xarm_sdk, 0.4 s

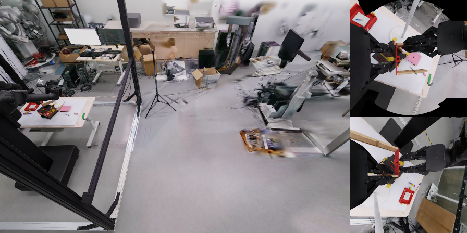R 422 -47 254, -27 63 -73, 88 47 8, 7. L 348 -20 244, 27 -34 -90, -88 -47 -8, 32. Camera -1253 -1711 1713, 67 -1 -74, -2 -100 0
right.set_servo_cartesian([421.7, -47.1, 254.4, 174.0, -42.6, 122.2])
right.set_gripper_position(58)
left.set_servo_cartesian([347.6, -20.1, 243.5, -175.0, -25.3, -64.1])
left.set_gripper_position(256)

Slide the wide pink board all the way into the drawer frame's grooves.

right.set_servo_cartesian([421.6, -47.2, 254.8, 173.9, -42.6, 122.3])
right.set_gripper_position(0)
left.set_servo_cartesian([346.7, -22.8, 237.8, -175.5, -25.4, -63.8])
left.set_gripper_position(0)
